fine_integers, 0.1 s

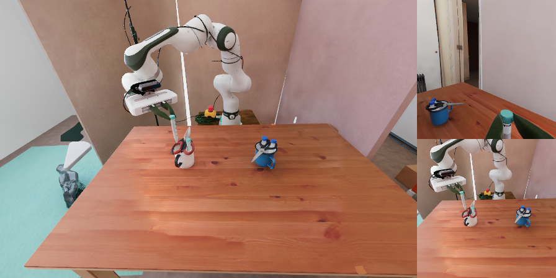R 562 -315 231, 72 65 -24, 67 -74 0, 20. Camera 1112 -184 490, -83 1 -55, 3 100 -4
56188,-31458,23142,-20309,-7849,-15865,2013

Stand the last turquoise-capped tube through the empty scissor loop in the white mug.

56169,-31440,21602,-20295,-7843,-15881,0
